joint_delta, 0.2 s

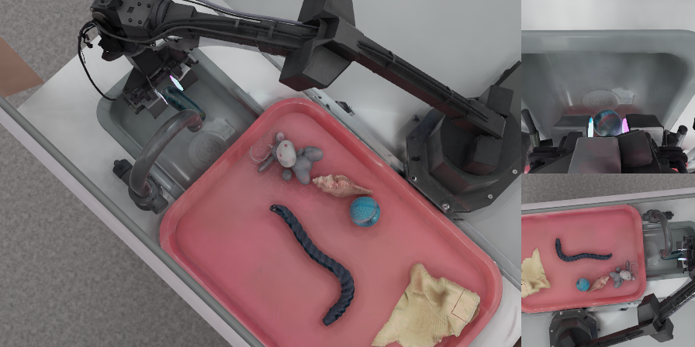R joints -60 58 -47 13 104 29, 237 -337 84, -2 49 -87, -100 -3 0, 26. Camera 346 -40 909, -14 -15 -98, -73 69 0

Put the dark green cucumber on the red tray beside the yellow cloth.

R491453494491545486493
